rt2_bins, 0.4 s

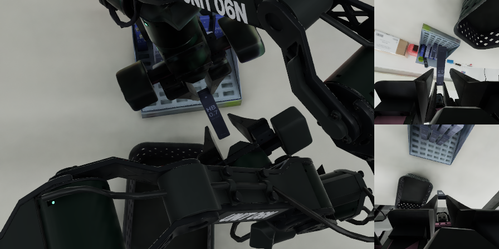R 315 -48 200, -6 -27 -96, 35 -91 23, 17. L 277 -73 164, 83 32 -45, -45 87 -21, 32. Camera -13 -13 838, 40 -2 -92, -2 -100 1

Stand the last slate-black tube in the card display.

0 138 124 125 137 120 124 255 127 144 128 71 117 144 150
